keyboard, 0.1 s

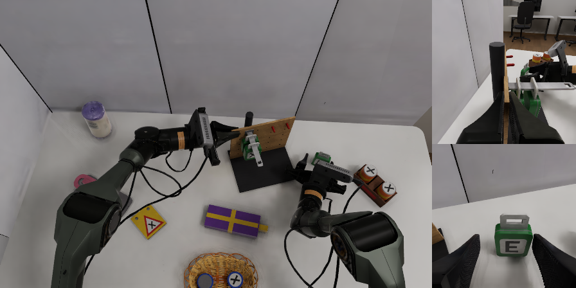R 285 902 411, 34 35 87, 93 1 -36, 64. L 42 782 442, 95 20 24, 24 0 -97, 5. Camera 942, -1 89 46, 100 1 0

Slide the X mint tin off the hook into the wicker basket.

R> a3 r8 s8 L> x5
